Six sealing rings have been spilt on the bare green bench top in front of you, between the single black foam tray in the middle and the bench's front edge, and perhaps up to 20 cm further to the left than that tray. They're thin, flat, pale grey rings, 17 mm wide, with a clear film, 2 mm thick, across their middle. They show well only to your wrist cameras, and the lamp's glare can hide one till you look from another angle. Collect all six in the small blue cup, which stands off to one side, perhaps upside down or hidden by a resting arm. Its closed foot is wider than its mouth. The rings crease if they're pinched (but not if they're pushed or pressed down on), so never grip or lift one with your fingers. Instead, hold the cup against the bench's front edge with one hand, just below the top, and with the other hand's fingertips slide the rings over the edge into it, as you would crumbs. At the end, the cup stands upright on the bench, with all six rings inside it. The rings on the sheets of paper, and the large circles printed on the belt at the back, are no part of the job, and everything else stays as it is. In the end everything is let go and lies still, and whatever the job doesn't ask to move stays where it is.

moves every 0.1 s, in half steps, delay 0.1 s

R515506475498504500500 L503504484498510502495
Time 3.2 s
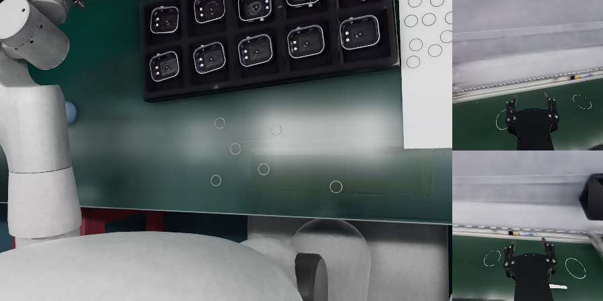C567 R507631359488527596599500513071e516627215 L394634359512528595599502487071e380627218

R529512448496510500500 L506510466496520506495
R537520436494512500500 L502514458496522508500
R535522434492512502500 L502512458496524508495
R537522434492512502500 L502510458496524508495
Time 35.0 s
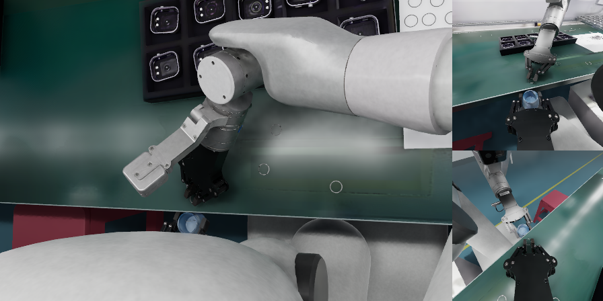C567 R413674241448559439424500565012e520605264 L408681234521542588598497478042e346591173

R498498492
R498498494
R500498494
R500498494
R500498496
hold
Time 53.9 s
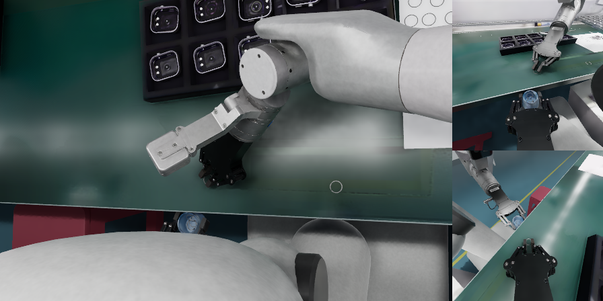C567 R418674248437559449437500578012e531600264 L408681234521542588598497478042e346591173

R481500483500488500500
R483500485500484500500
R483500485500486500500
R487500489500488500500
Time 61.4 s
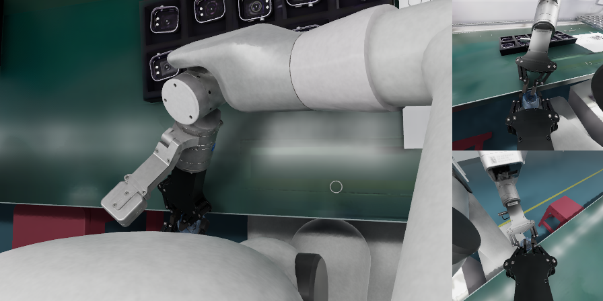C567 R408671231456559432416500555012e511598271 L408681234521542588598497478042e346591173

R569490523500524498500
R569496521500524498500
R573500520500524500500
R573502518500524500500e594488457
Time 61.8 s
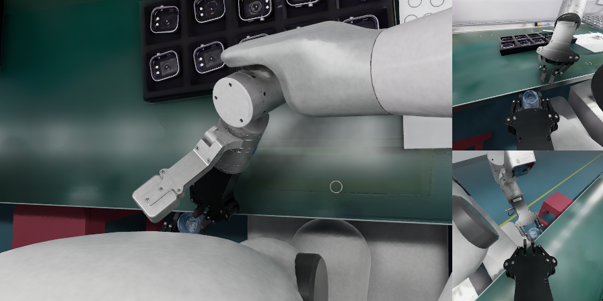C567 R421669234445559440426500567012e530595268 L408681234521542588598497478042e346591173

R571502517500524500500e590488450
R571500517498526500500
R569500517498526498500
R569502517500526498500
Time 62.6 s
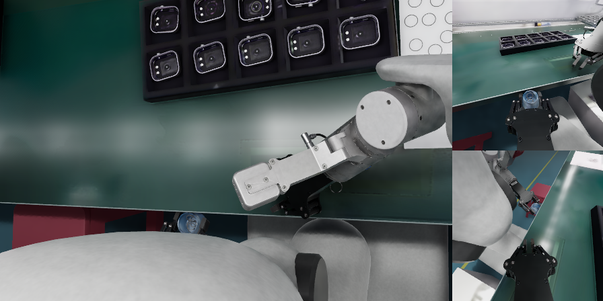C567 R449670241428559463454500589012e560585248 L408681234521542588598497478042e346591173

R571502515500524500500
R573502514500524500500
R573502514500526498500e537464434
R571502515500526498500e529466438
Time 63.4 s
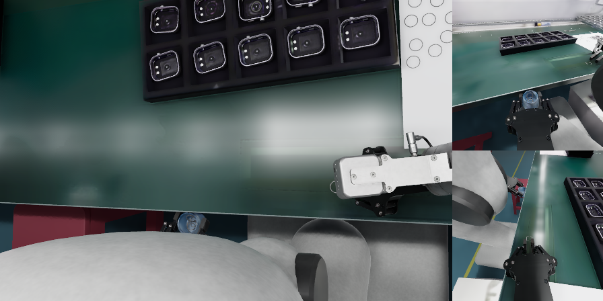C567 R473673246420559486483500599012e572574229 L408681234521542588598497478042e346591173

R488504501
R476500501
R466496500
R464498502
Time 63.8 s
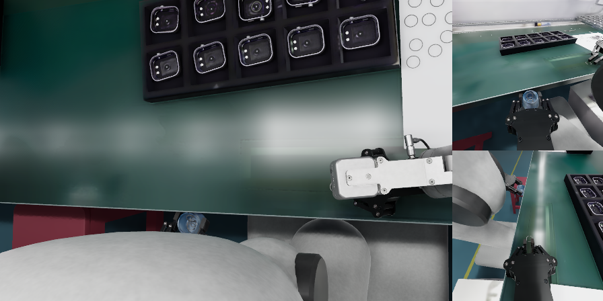C567 R471674246421560487484500599012e572575230 L408681234521542588598497478042e346591173

R460496502
R456496502
R452496500
R448496501
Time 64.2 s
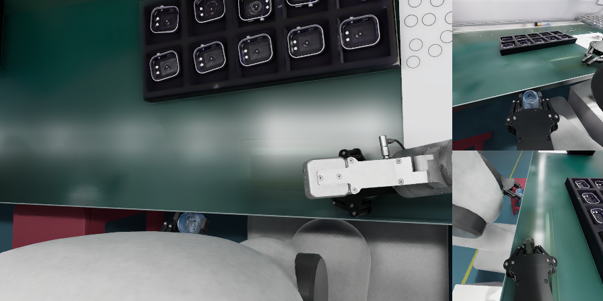C567 R463674246421560487484500599012e570578233 L408681234521542588598497478042e346591173

R446496501
R444498501
R444498501
R444498499e479536511
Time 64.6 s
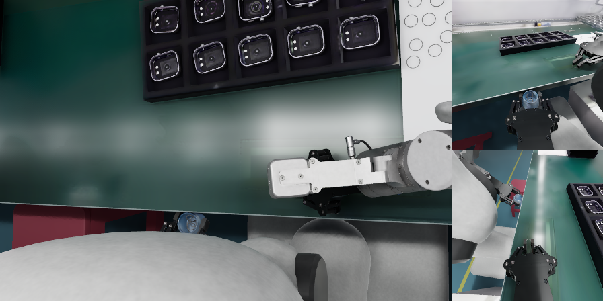C567 R453674246421560487484500599012e566584237 L408681234521542588598497478042e346591173

R446498501e476538509
R446498497
R444498499
R444498501
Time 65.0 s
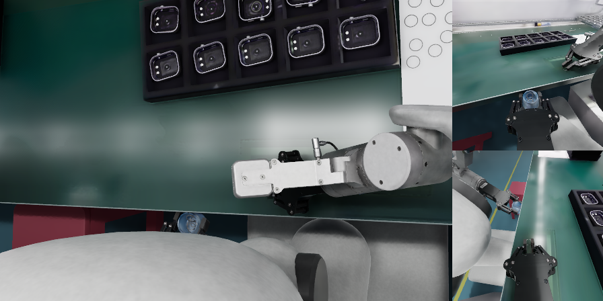C567 R442674246421559487484500599012e561591240 L408681234521542588598497478042e346591173

R444498501
R446498501500498502500
R446498501500492502500
R446498503500486502500
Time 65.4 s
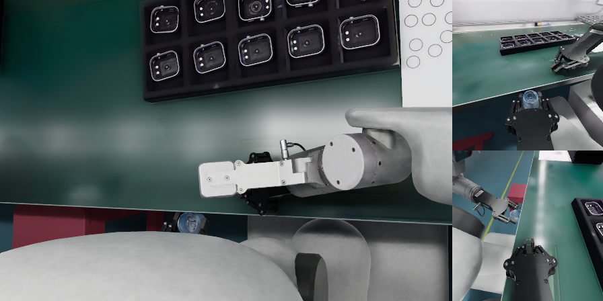C567 R431674245421559486482500598012e554596245 L408681234521542588598497478042e346591173

R446498503500480500500
R446498503502476500500
R466498506502486500500
R470498503502484500500e467512520
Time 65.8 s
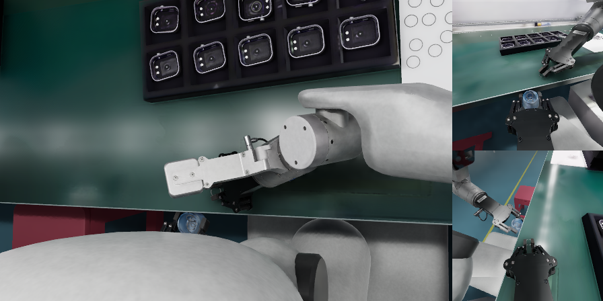C567 R421674244423559475469501595012e545601252 L408681234521542588598497478042e346591173

R470500497500478500500e459512524
R472498501502484502500
R478498503502480502500
R482500497500474500500
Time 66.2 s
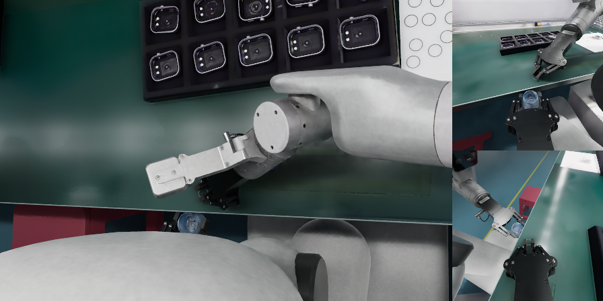C567 R416674243427558465457501590012e538603256 L408681234521542588598497478042e346591173

R484500503502482500500
R488500503502480500500
R488500499502472500500
R490500504502482500500
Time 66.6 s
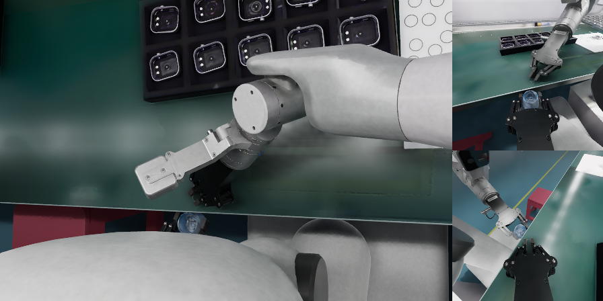C567 R414674241434558452442501581012e531602261 L408681234521542588598497478042e346591173

R492500502502482500500
R494500498500472500500
R492500498502468500500
R492500500502470500500
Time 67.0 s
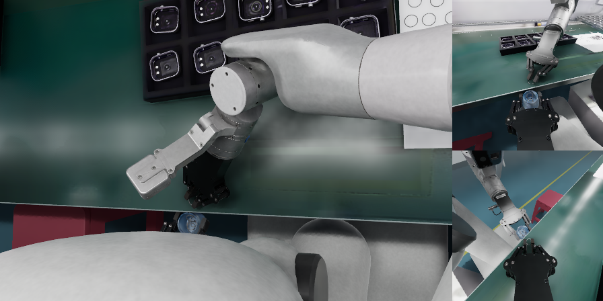C567 R413674240443558441428501570012e523602266 L408681234521542588598497478042e346591173

R494500502502482500500
R494500504
hold
R500500504
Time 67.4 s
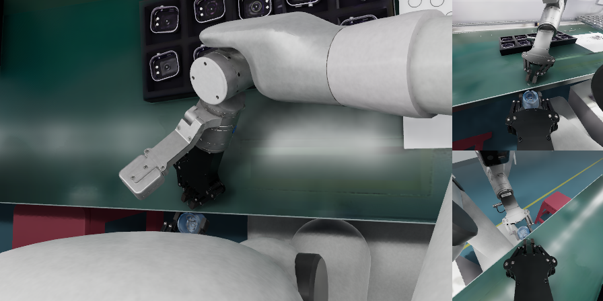C567 R412674240450559436421500562012e516601268 L408681234521542588598497478042e346591173

R500500504
R500500504
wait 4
R496500490
R491500478
R487500471
R486500467
R486500467
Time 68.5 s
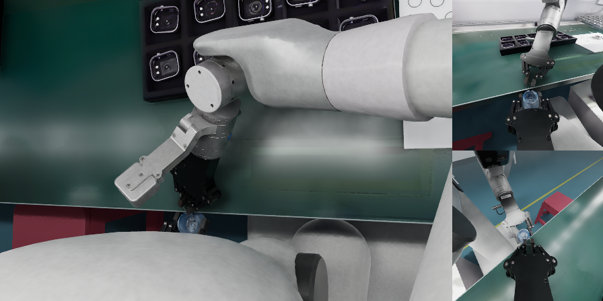C567 R410674237450559437421500562012e516601268 L408681234521542588598497478042e346591173

R486500467
R491486476
R497474488
R519474517500504500500
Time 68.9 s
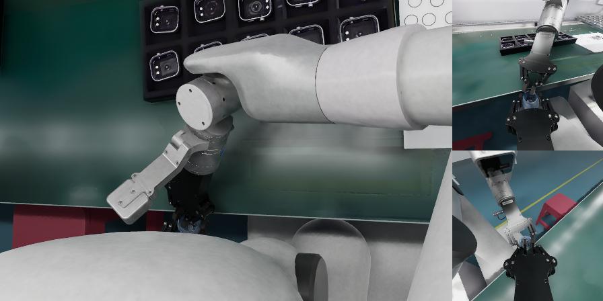C567 R408673232451559436421500561012e516602268 L408681234521542588598497478042e346591173

R542480542502508500500
R555484553504508498500
R532488532
R530488533502506498500e534492492
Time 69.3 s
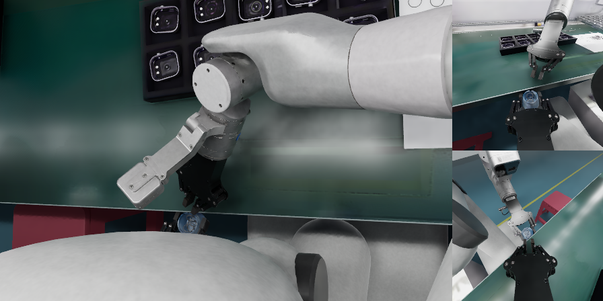C567 R415669239449561439424500565012e524598268 L408681234521542588598497478042e346591173

R542484538502506498500e546488490
R554486547502508498500
R532490530
R532488532502506500500
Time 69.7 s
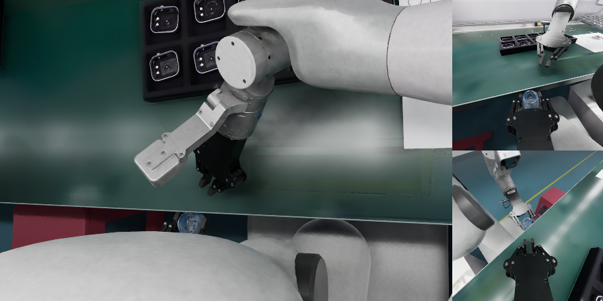C567 R423667246448562442426500567012e531595267 L408681234521542588598497478042e346591173

R542480538502506500500
R553480551502508498500
R530486533
R536466534504506498500
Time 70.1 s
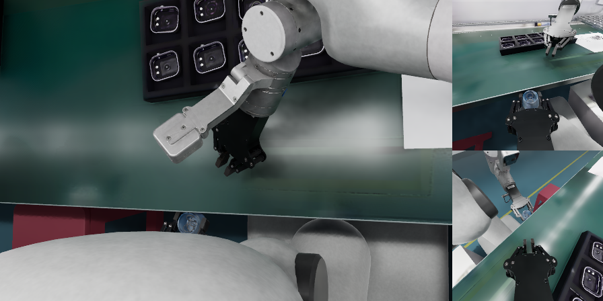C567 R431664254446563445429501570012e539591266 L408681234521542588598497478042e346591173

R552440545504508498500
R557420555506512496500
R548410546506512496500
R525442525504506500500
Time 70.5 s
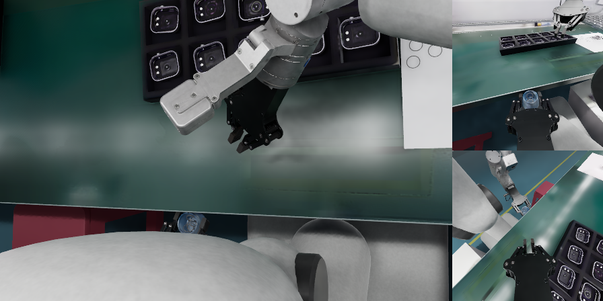C567 R441652262445566449433501574012e547584264 L408681234521542588598497478042e346591173

R509480512
R500496498
R498496498
hold
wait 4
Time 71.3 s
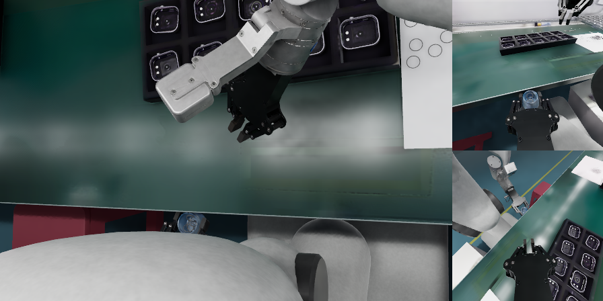C567 R443647264444567451434500576012e550580263 L408681234521542588598497478042e346591173

hold
L500478494
L499458486
L498440490
L494426500
L494448532508504498490
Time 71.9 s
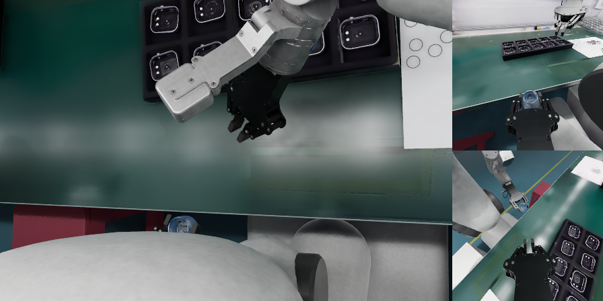C567 R443647264444567451434500576012e550580263 L408671233521542588598497478042e342586173

L495476558516506499490
L494490548514504499490
L496498548514504499490
L495502562516504499490
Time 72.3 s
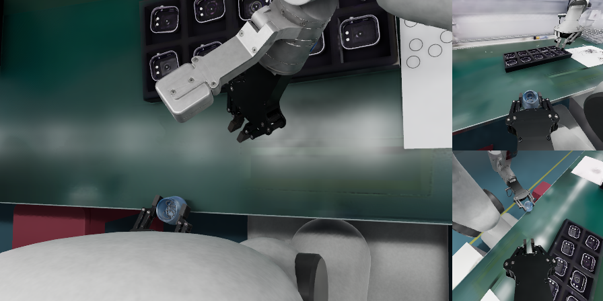C567 R443647264444567451435500576012e550580263 L407666242524534591597498475042e339585177

L495500552514502499490
L497514530508502500490
L499532522506502500490
L499530516
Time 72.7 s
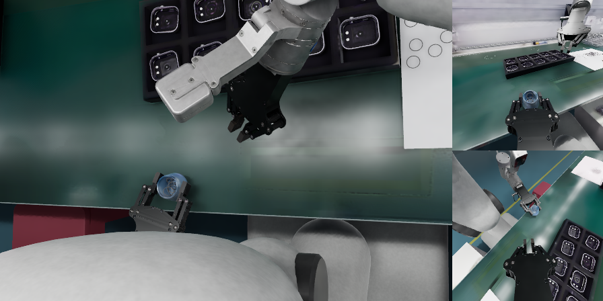C567 R443647264444567451435500576012e550580263 L406668250527527593596500472042e340589179

L500522506
L502512500
hold
L502500500500500500529
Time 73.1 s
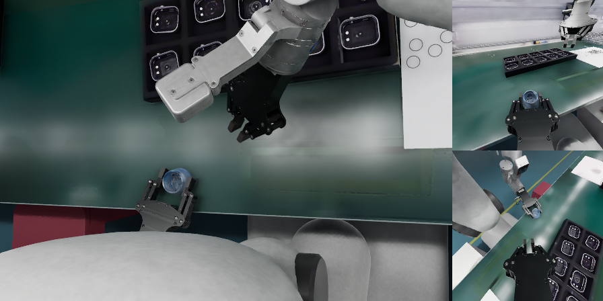C567 R443647264444567451435500576012e550580263 L406672252527526593596501472042e342593179

L502500500500500500529
L502500500500500500525
L502500500500500500507
hold
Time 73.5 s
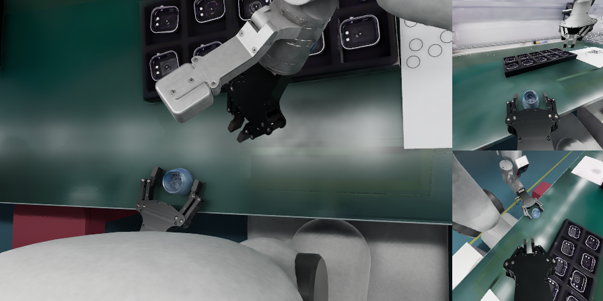C567 R443647264444567451435500576012e550580263 L406672252526526593596500472069e342593179

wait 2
L495486480
L488474463
L486462457
L486452463
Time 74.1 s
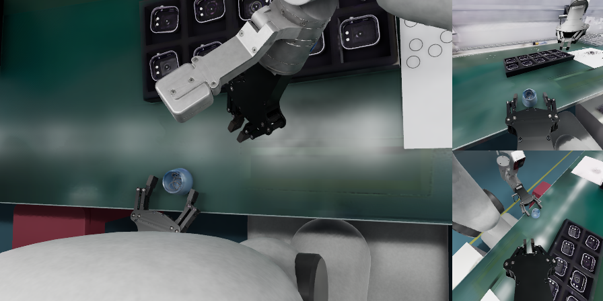C567 R443647264444567451435500576012e550580263 L405668247527525593596501472069e341589178

L491440470
L493432476e474442497
L495458486e486462497
L496490494
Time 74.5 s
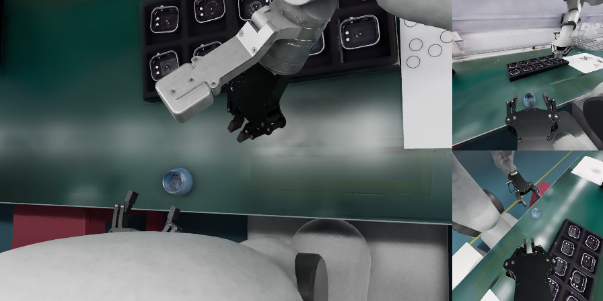C567 R443647264444567451435500576012e550580263 L404656242527525593596500472069e336580177

hold
hold
hold
hold
